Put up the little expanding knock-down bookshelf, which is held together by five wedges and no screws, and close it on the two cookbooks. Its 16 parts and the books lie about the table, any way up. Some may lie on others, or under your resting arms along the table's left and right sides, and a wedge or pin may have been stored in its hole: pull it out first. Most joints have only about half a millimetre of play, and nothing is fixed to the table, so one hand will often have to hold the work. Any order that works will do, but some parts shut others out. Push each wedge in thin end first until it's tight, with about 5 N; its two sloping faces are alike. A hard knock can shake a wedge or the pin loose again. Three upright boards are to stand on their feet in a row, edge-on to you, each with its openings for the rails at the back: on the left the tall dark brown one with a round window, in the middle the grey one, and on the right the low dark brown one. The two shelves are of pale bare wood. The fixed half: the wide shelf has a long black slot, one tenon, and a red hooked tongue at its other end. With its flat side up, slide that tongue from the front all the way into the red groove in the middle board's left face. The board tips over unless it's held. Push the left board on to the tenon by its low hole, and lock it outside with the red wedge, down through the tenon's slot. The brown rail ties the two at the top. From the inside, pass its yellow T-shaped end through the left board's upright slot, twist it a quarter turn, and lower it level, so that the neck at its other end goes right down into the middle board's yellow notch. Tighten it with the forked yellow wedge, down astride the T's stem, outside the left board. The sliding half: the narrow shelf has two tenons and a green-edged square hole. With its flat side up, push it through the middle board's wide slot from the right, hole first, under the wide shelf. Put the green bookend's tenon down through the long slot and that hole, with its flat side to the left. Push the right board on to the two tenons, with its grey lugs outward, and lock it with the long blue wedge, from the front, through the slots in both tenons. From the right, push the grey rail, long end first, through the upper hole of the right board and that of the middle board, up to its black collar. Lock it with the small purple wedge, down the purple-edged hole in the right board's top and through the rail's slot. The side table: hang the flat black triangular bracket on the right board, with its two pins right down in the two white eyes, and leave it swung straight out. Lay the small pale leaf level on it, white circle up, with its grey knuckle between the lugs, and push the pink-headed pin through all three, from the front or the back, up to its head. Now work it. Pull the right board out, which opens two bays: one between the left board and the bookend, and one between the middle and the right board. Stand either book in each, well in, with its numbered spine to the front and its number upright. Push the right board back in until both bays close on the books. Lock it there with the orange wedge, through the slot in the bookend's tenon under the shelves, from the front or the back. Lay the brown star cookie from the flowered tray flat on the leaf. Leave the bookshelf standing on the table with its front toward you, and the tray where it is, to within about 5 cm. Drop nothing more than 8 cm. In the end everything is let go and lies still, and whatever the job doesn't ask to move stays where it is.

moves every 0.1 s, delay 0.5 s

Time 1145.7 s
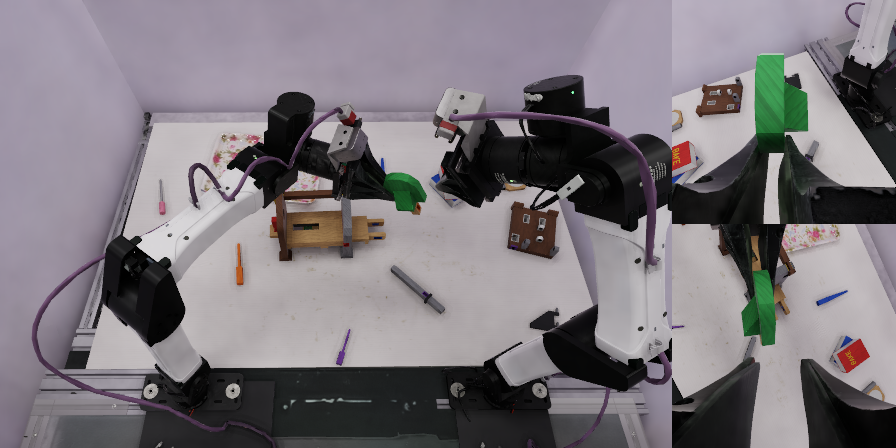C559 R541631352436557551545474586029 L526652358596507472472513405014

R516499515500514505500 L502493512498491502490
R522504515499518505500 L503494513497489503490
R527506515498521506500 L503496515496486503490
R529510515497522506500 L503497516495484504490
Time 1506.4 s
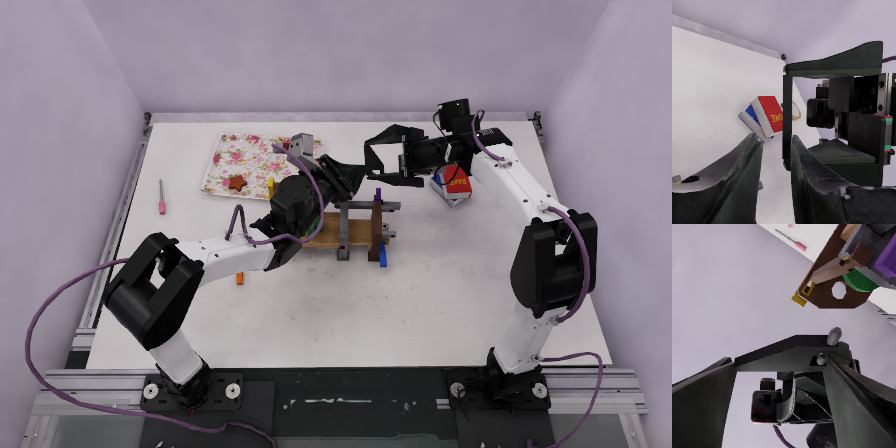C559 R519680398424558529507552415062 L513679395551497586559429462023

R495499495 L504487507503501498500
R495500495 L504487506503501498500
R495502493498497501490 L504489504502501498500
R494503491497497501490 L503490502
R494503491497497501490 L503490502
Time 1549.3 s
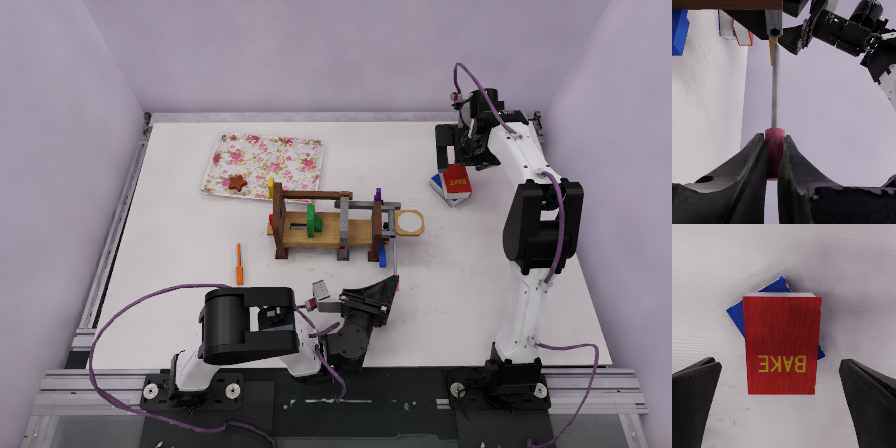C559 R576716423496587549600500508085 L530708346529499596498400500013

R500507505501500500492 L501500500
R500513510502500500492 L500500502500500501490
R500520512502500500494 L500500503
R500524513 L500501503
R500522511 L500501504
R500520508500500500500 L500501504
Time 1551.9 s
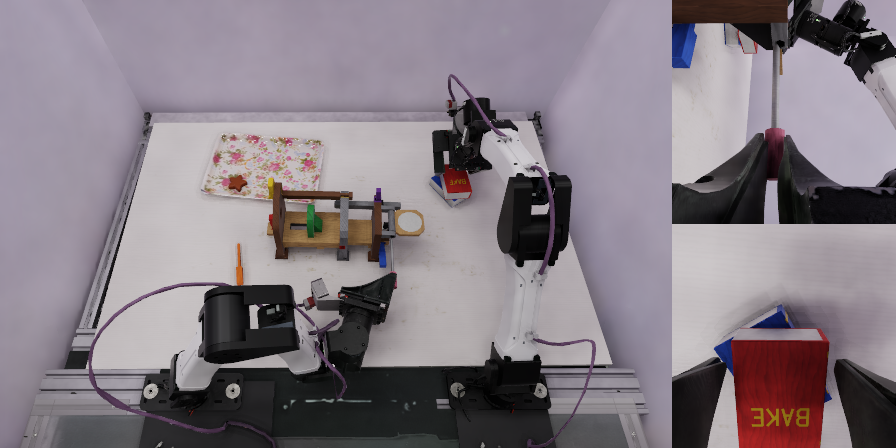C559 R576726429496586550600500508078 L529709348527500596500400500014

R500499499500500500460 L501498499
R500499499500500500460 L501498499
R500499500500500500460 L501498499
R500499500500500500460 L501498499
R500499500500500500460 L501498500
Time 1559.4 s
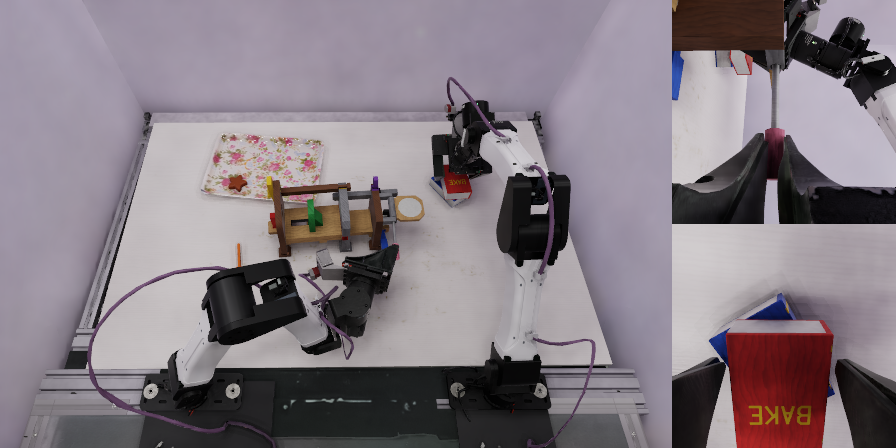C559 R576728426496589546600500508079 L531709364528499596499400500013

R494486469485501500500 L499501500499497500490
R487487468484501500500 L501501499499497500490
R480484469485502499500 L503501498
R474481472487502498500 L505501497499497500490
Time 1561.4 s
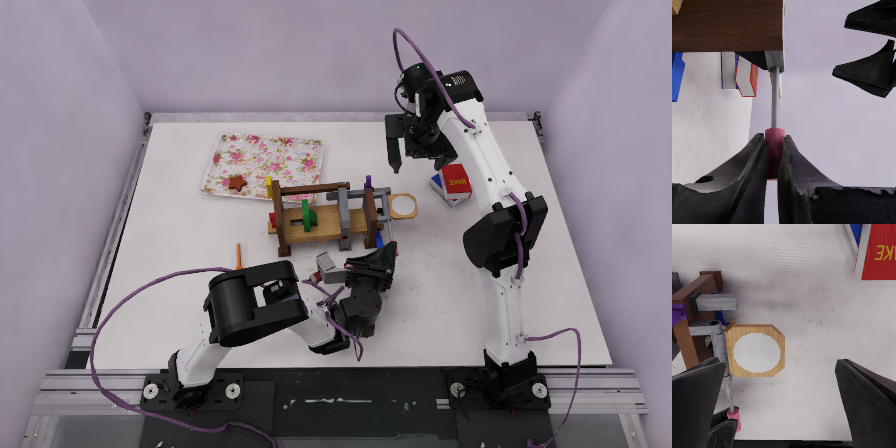C559 R543690401500594535600497507079 L530709366515501599502400501013

R472497494508505502500 L509499494500505499490
R466497492510504503500 L508499495500505499490
R473497494509504503500 L507499496500504499490
R471499490508502503500 L506498497500504499490
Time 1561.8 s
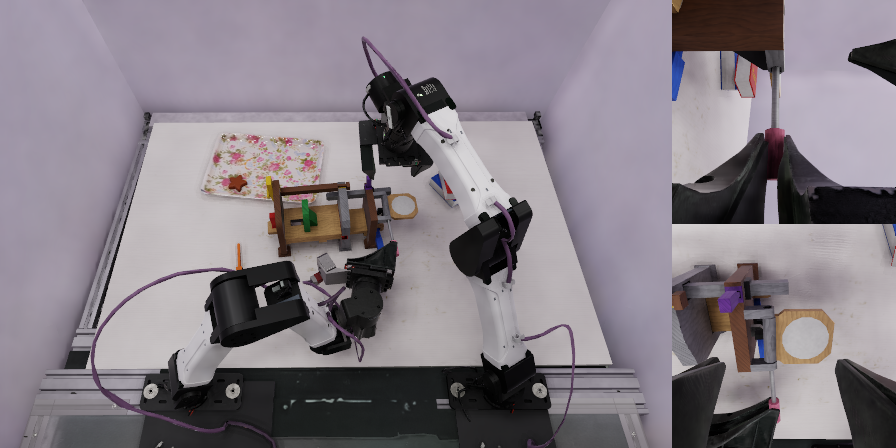C559 R529688396500592538600496507079 L530709366514501599500400501013

R475502492507502503500 L506499497500504500490
R479505492506502502500 L506499497500504500490
R480506493506501502500 L505499497500503500490
R486503497506502502500 L505499497500503500490
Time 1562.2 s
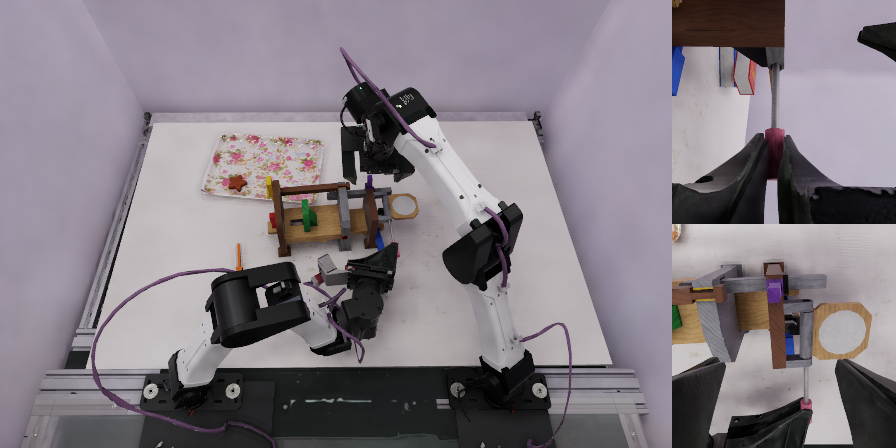C559 R520689392500591542600497506079 L530709365515501599499400501013

R491504500505502501500 L505499497500503500490
R496506502505502501500 L505499498500503500490
R499508502504502500500 L504499498
R500509501503502500500 L504499498
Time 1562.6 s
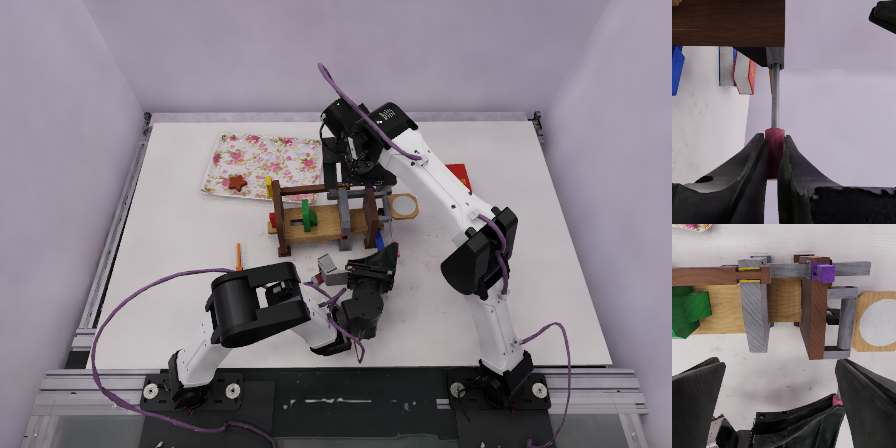C559 R511691387497589545600499508079 L530709365515501599499400501013

R498506503504502501500 L504499498
R499506503504502501500 L503499498
R499506501503502500500 L503499498
R498505501503501500500 L502499499
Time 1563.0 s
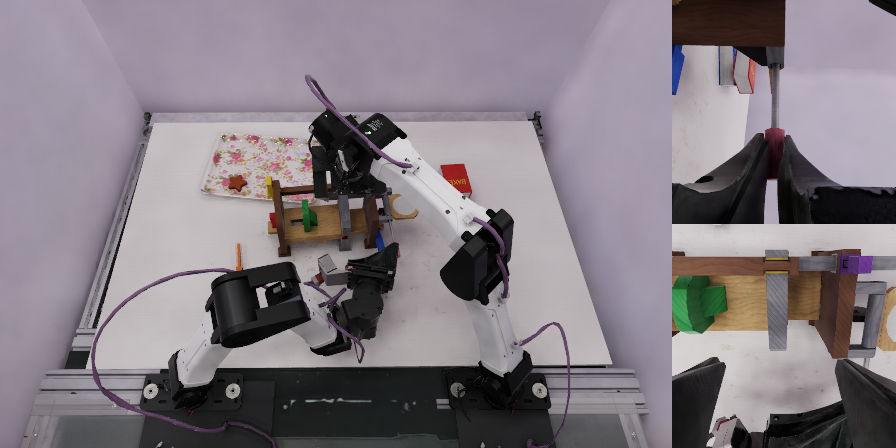C559 R508694385496589546600499510079 L531709365516501599499400501013

R499502501503501500500 L502499499
R500502502503502500500 L502499499
R502501502503502500500
R502500502503502500500
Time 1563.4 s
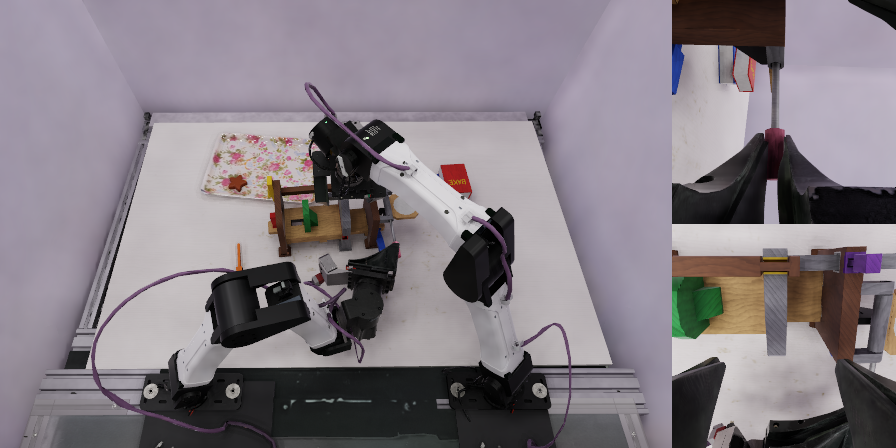C559 R507696385497589546600499509079 L531709365517501599499400501013

R503501502503502499500
R503500502503502500500
R502499502
R501498502
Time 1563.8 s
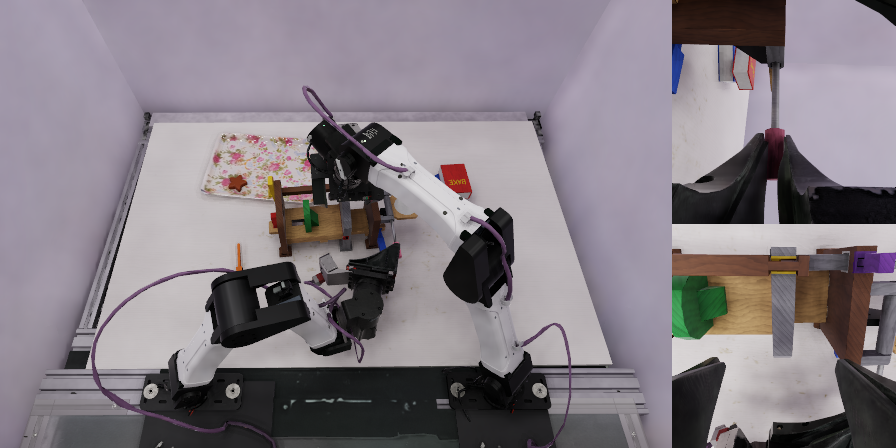C559 R506697385496589546600499510079 L531709365517501598499400501013

R500498502
hold
hold
R500502499
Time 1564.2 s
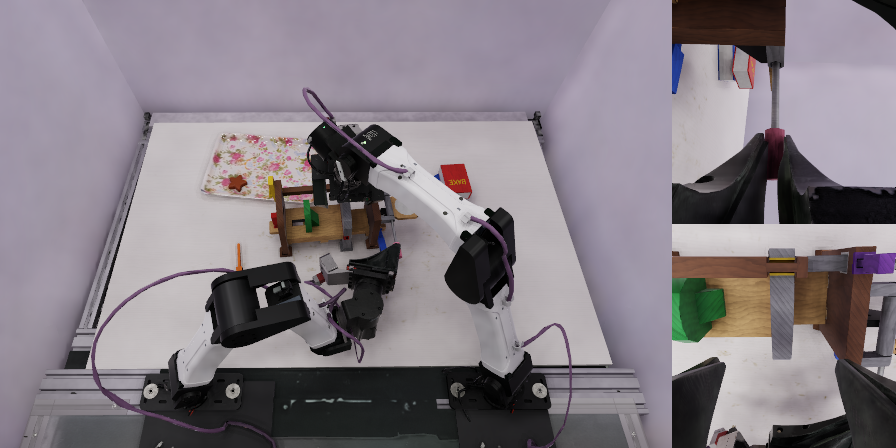C559 R507698385497588547600499509079 L532709365518501598499400501013

hold
hold
R496508506501498501460
R494514511503497503460
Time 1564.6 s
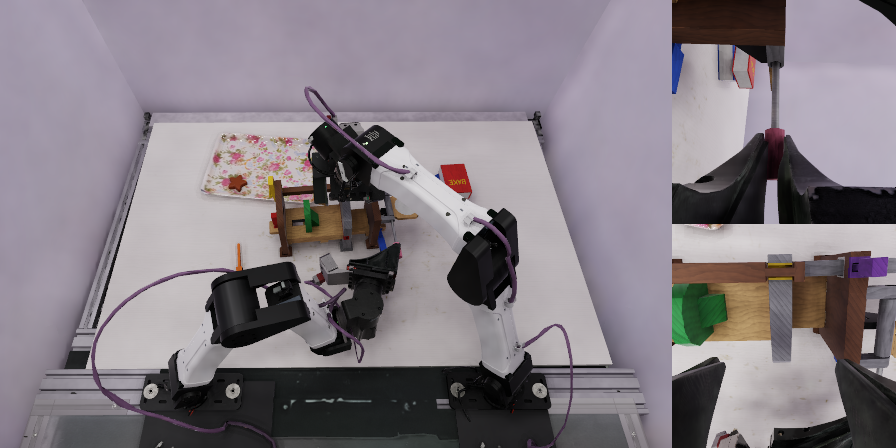C559 R507697385497587549600500508079 L532709365518501598499400501013

R493514512503497503465
R495514511502497503492
R495508510502497503495
R498510509501497502500
R501511506
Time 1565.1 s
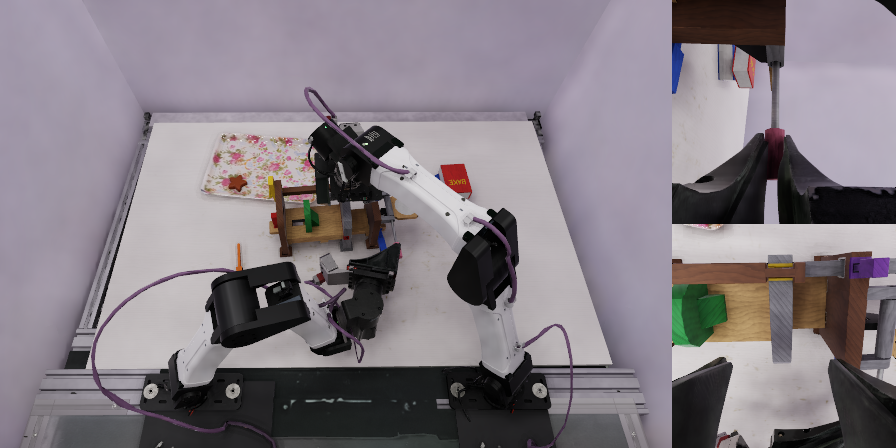C559 R507698386496587549600500508055 L532709365518501598499400501013

R502509506499497500500
R503507505
R502506506
R502509506
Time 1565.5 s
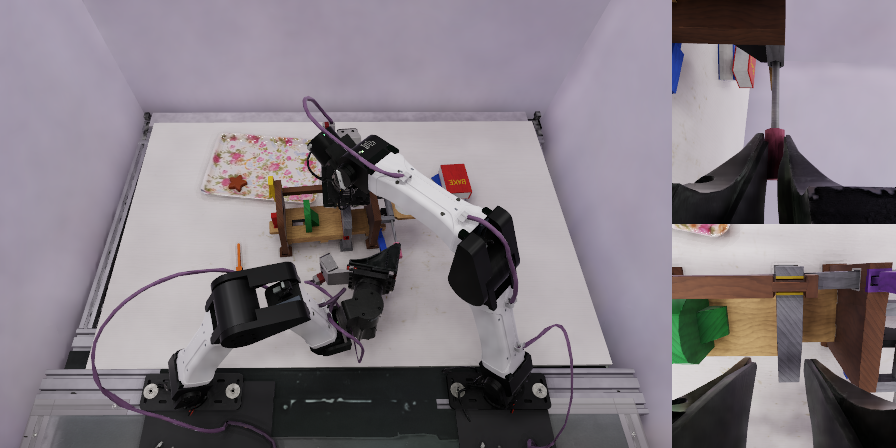C559 R505703387495586551600501508034 L532709365518501598499400501013

R502510505
R502508505
R502505504
R502504504
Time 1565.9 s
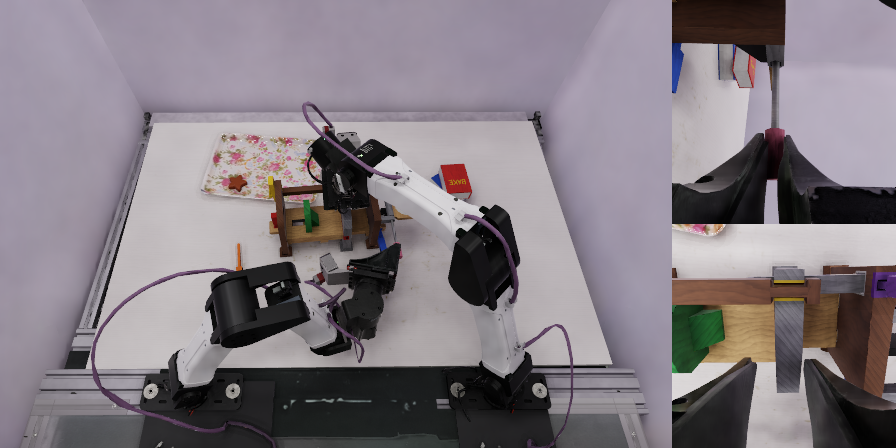C559 R506706388495586551600501509034 L532709365518501598499400501013

R502504503
R502503503
R502503503
R502503502
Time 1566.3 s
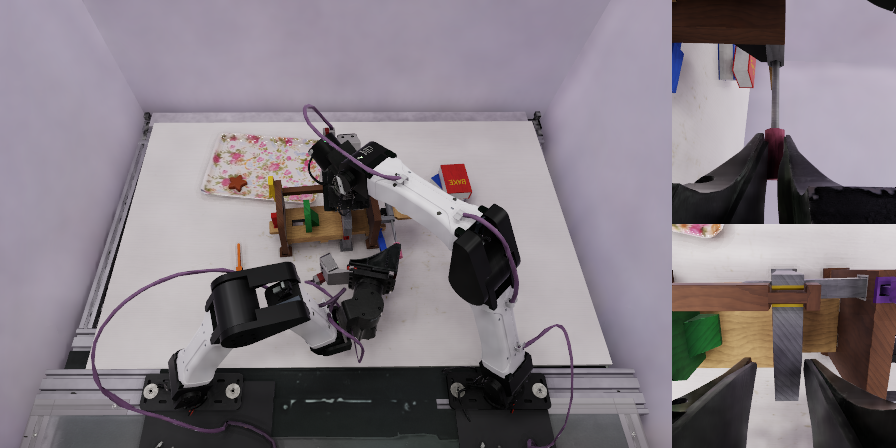C559 R506707388495586551600500509034 L532709365518501598499400501013

R500503501
R499502499
R498502499
R499502499
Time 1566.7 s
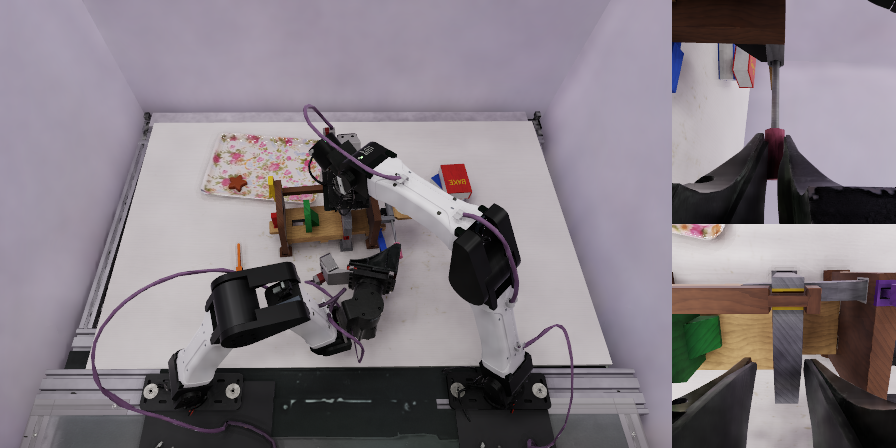C559 R506708389495586551600501509034 L532709364518501598499400501013

R499502500
R499502500
hold
hold
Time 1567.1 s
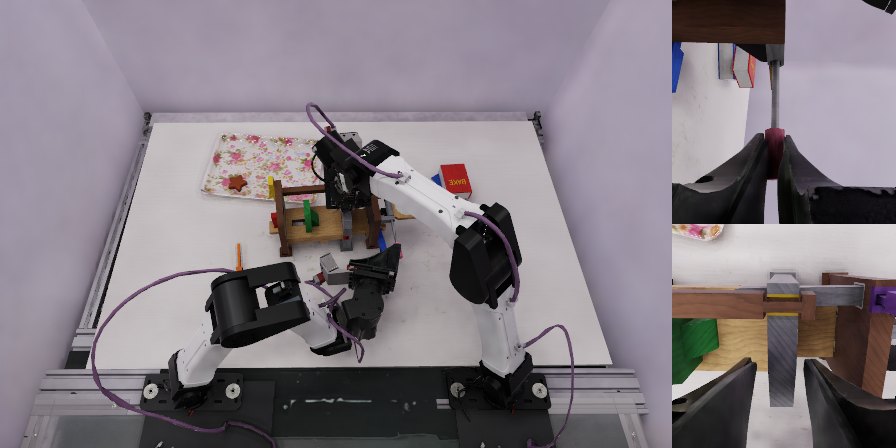C559 R506708389494586550599501511034 L532709364518501598499400501013

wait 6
R500501500499501499466
R500501500499501499466
R500499500500501499478
R499499500500501500483
R499499500500501500483
R500499500500501500483
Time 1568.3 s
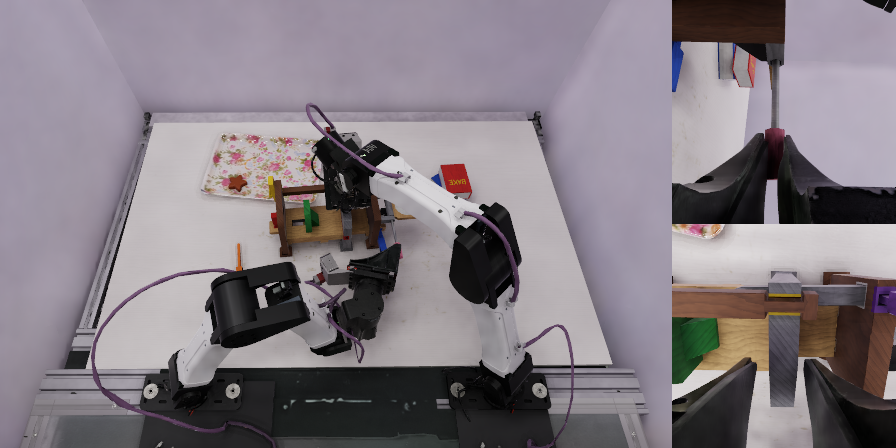C559 R506708389494586550599501511028 L532709364518501598499400501013

hold
hold
hold
hold
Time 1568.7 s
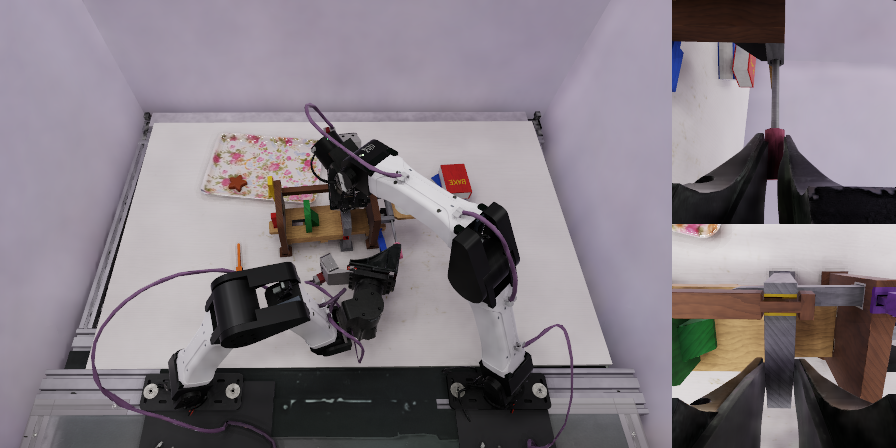C559 R507708389495587549599500511018 L532709364518501598499400501013

R501499499 L498500502501499501490
R501500498499501500490 L498501504501498503490
R501500498 L498501506501498502490
R501500498 L499501507
R501500498 L498501509
R501500498 L498501510
L497501512
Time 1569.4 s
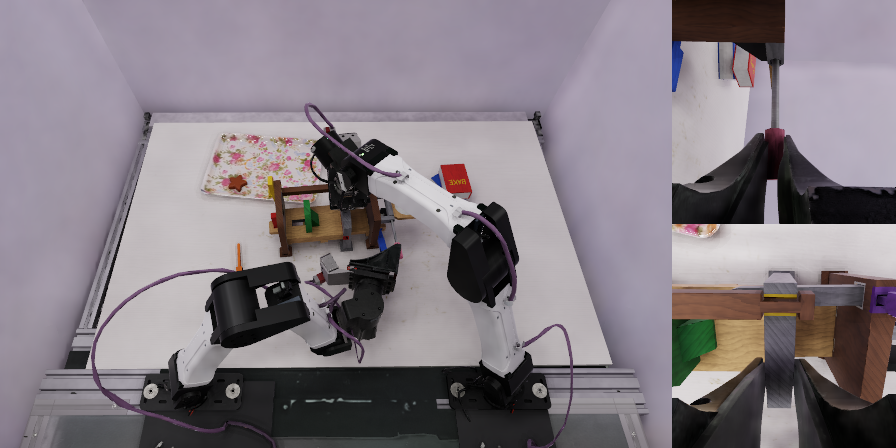C559 R507708389495587549599500510018 L532709364518501598500400501013

L498501511
R500500498 L497501513
L496501514
L496501516
